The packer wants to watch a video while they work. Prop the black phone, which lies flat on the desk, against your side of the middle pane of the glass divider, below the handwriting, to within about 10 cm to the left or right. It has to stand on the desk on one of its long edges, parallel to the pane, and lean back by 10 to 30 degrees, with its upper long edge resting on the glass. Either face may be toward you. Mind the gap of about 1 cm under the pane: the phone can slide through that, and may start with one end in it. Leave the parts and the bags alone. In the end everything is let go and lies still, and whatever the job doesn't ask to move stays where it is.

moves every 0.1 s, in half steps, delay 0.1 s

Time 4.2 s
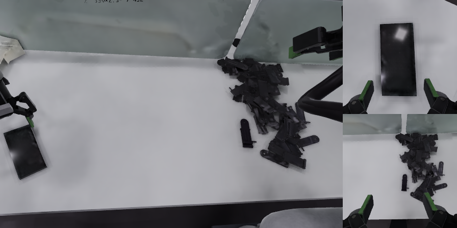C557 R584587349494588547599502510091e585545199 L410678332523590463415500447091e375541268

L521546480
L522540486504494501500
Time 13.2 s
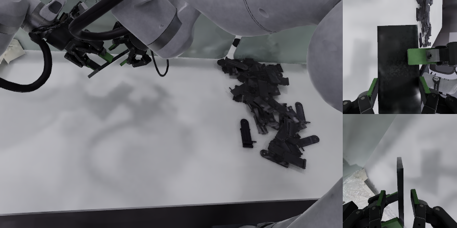C557 R476646391446582518564554446050e558530297 L470648382581557487554418482075e384549293

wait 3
R504502498500500500492
R505504496500500500492
R505504496501500498460
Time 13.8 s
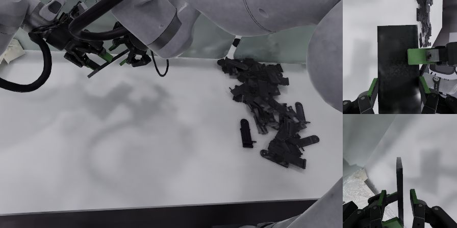C557 R476646391446582518564554446045e558530297 L470648382581557487554418482075e384549293

R506504494501500498460
R506502494501500498462
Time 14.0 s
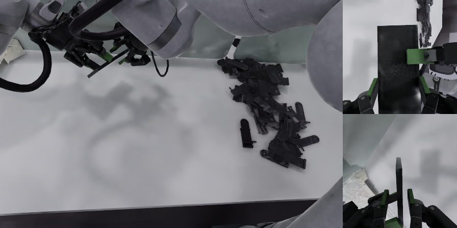C557 R476646391446582518564555446033e557530297 L470648382581557487554418482075e384549293

R504502493500500500473
R504502493500500500483
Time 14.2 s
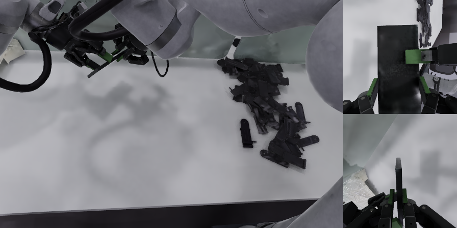C557 R476646391446582519564555446015e557530297 L470648382581557487554418482075e384549293

R503500495500500500490 L502500497
R503500495500500500490 L502500497
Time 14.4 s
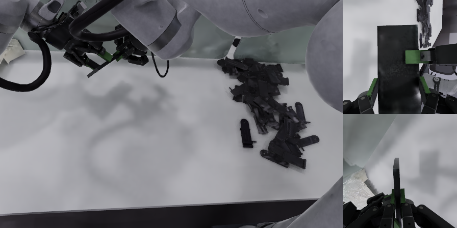C557 R476646391446582519564555446011e557530297 L469648382581557487554418482075e384549293

R503498495500500500490
R503498495
R503498495
R503498495
R503498495
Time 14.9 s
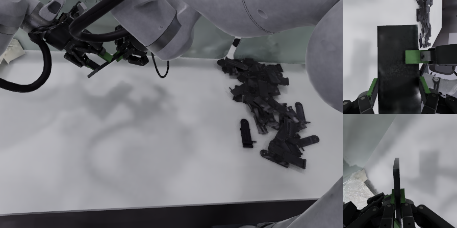C557 R477647391446582519564555446011e557530297 L470648382582556487554418482075e384550293

R501498496 L499496497500502500516
R501498496 L498496499500502500516
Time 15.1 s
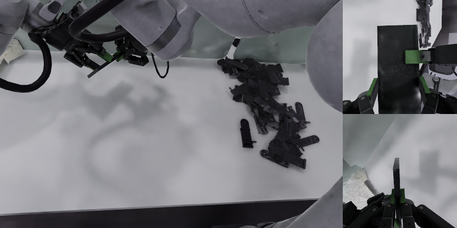C557 R477647391446582519564555446011e557530297 L470648382582556487554418482075e384550293

R501498496 L496494499500502500516
R501496498 L493494500500500500511
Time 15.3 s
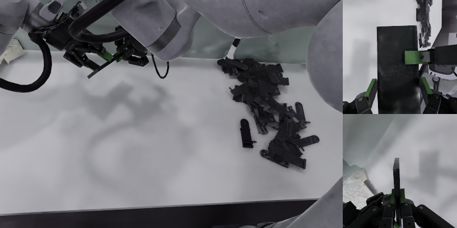C557 R477647390446582519564555446011e557530297 L470648382582556487554418482084e384550293

R504492505 L474484502
R504490508 L457476503
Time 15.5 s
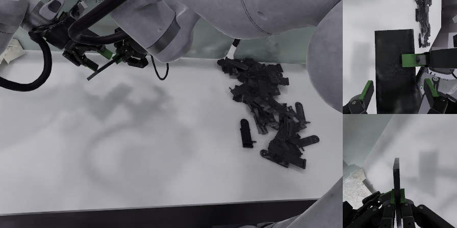C557 R476647389446582518564554446011e557530297 L470647382582556487554418482090e384550293

R503494509500504500490 L433464499
R501502510499506497490 L416456492
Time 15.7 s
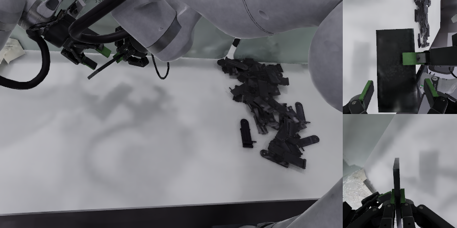C557 R477647390446582519564555446011e558530296 L468645383582555487553417482090e383550292

R497516519496518492490 L406456476
R496526528493528488490 L404460460500502507500
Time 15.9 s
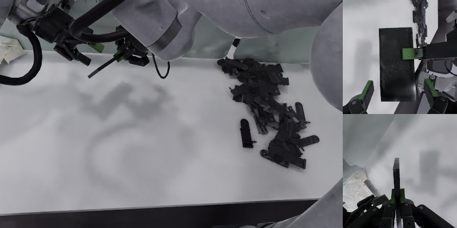C557 R477646390446582519564555445011e558530296 L463642383583554487552416482090e381549290

R492540540491540484490 L406464450500502507500
R487552549491546482490 L408468443500502507500
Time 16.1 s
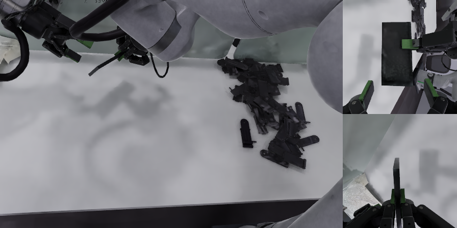C557 R478647392449584521561552440011e557530296 L456638382584554488551416483090e379547286

R481558557491550482490 L410472437499502509500
R479560563491552482490 L411474436501502510500
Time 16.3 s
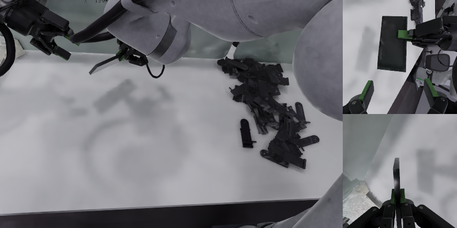C557 R479649394456586524556548432011e554531297 L450634380584553488551416483090e378545282

R479560568493552481490 L417478437501502510500
R479560570493552481490 L425480440501504510500
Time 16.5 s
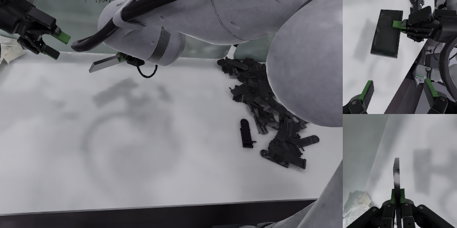C557 R478653397462589526549543424011e549534298 L444631377584553488551416483090e377543277

R478558569494552479490 L446492452499504509500
R478558569493552478490 L463500461499504509500
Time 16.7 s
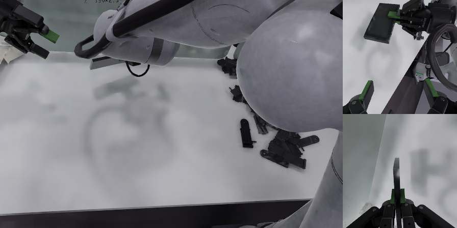C557 R478656400469591529540540417011e544537298 L438629374583554488551416482090e377542274

R479558568491550477490 L483508472500502507500
R478558569492550476490 L491512477500502507500
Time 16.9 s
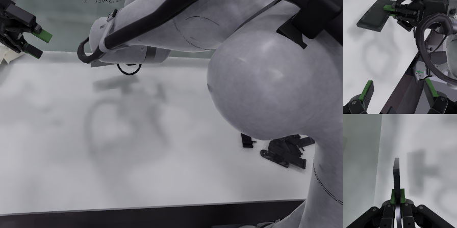C557 R478659403475592530533537413011e539540298 L436628372583554488552416482090e377541272

R479556568494544477490 L493514478500502507500
R480554566496540478490 L492514480500502507500
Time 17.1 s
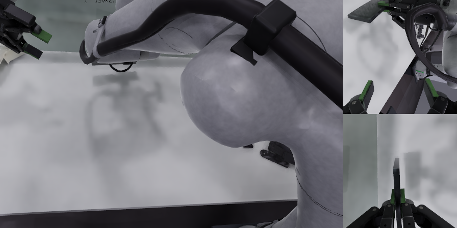C557 R477664407484594529520532407011e532546299 L436628372583554487552416482090e377541272

R482548555499528483490 L491514482500502507500
R483542547501518484490 L491512482500502507500
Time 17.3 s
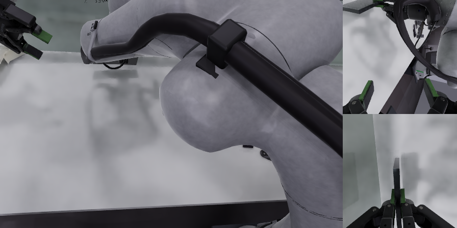C557 R477667410490595528512529405011e528551300 L436628372583554487552416482090e377541272

R486534536502510487490 L491510484500502507500
R487528527502506489490 L493508488
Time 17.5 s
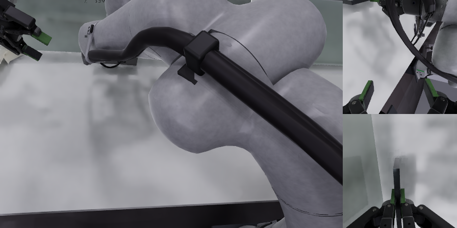C557 R476670413493596528508529404011e526555301 L436629371583555487552417482090e378540271

R488518521502502489490 L496504495
R489514517501502491490
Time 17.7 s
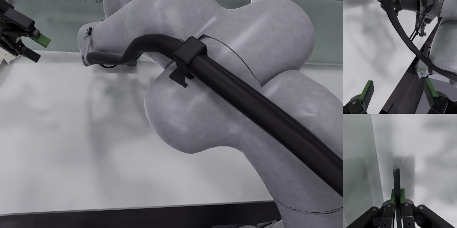C557 R476672414494596528507529404011e524557302 L435629370582556486554418482090e378539271

R491508513501500491490
R492506512503500492490
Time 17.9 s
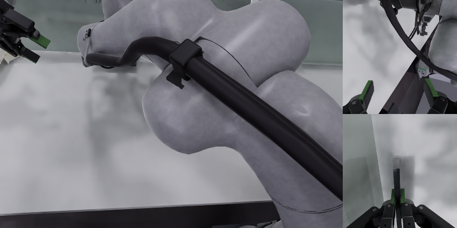C557 R476673415494596528507529404011e524558302 L435629369581557486554418482090e379539271

R493504510503500492490
R493504510503500492490
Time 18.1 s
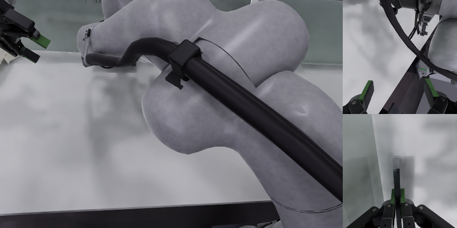C557 R475673415495596528507529405011e524558303 L435629369581557486555418482090e379539270

R494506508502500494490
R494504506
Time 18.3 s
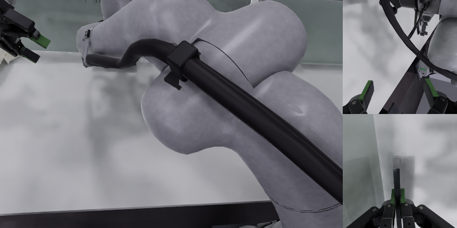C557 R475673416496596529507529405011e523559303 L435629369581557486555418482090e379539270

R496504502
hold
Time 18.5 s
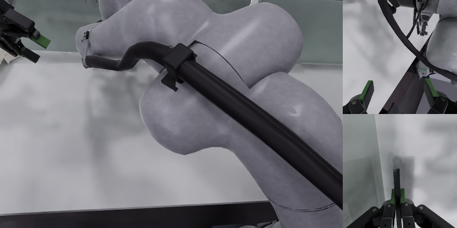C557 R475673416497596529508529405011e523560303 L435629369581557486555418482090e379539270

hold
hold
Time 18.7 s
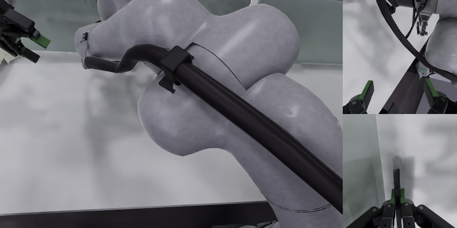C557 R474673417497596529508530405011e522560303 L435629369581557486555418482090e379539270

R502500497
R502500497
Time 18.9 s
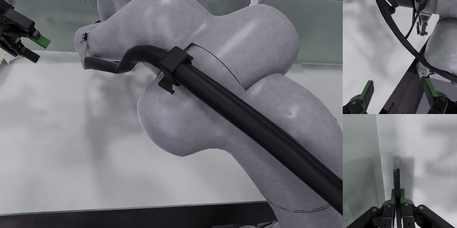C557 R474673417497596530508530405011e522560303 L435629369581557486555418482090e379539270

R502500497
R502500497
R502500497
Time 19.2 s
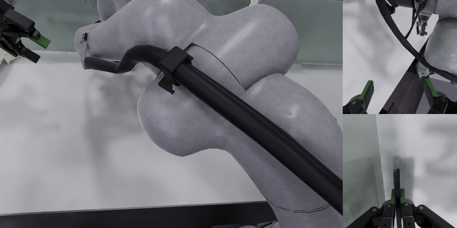C557 R474673417497596530508530405011e522560303 L435629369581557486554418482090e379539271

R502500497
R502500497
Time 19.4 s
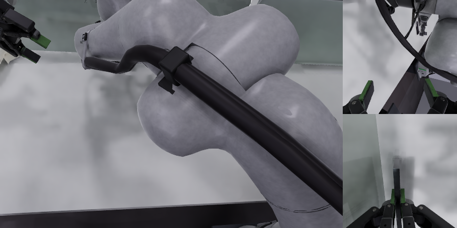C557 R474673417497596530508530405011e522560303 L435629369581556486554418482090e379539271

R502500497
R502500497
R502500497
R502500497
R502500497
R502500497
R502500497
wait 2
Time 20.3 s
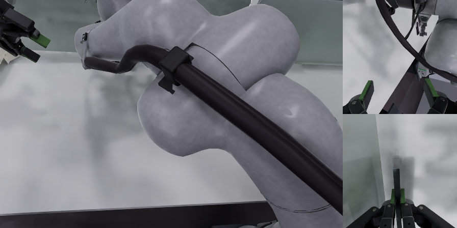C557 R475673416497596529508530405011e522560303 L435629370581557486554418481090e378539271

hold
hold
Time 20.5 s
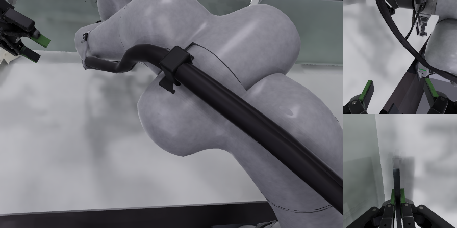C557 R475673416498596529508529405011e523560303 L435629370581557486554418481090e378539271

hold
hold
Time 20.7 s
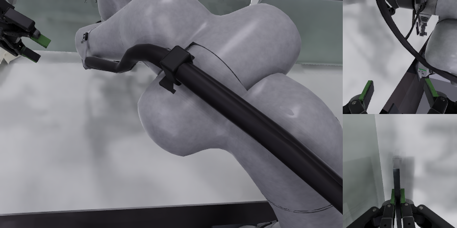C557 R475673416498596529508529405011e523560303 L435629370581557486554418481090e378539271

hold
R497500501500500500514
R497500501500500500508
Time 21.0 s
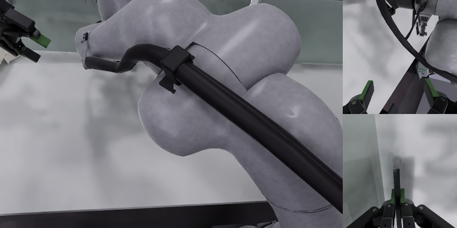C557 R475673416498596529508529405011e523560303 L435629370581557486554418481090e378539271

R497500501500500500508
hold
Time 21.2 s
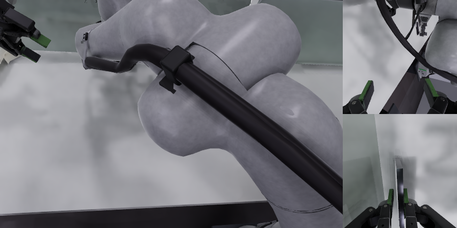C557 R475673416498596529508529405021e523560303 L435629370581557486554418481090e378539271

hold
hold
